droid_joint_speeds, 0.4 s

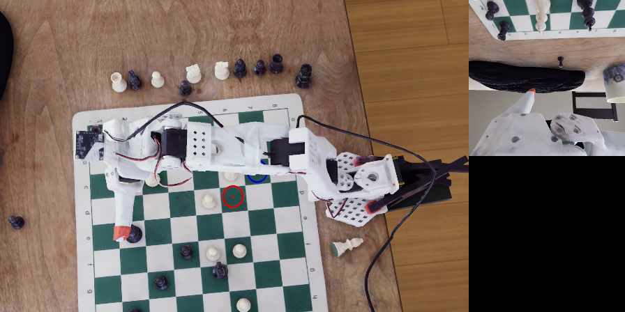R joints 10 22 -37 60 94, 330 -59 159, 69 -16 -71, 18 98 -4, 114. Camera 197 206 1074, -5 -26 -96, -98 19 0

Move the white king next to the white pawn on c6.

[0.03, 0.45, -0.47, 0.64, 0.03, 0.00]
